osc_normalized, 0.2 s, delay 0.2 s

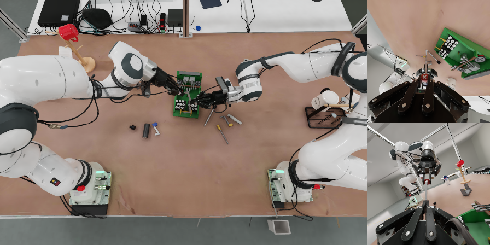R 349 -16 186, -17 98 2, 90 17 -39, 6. L 369 38 252, -16 -71 -68, 90 18 -39, 20. Camera -88 20 1054, 35 1 -94, 0 -100 -1

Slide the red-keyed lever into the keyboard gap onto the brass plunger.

[0.000, 0.000, 0.003, 0.002, 0.000, 0.001, 0.56, -0.006, -0.005, -0.002, 0.000, 0.004, -0.001, 0.99]
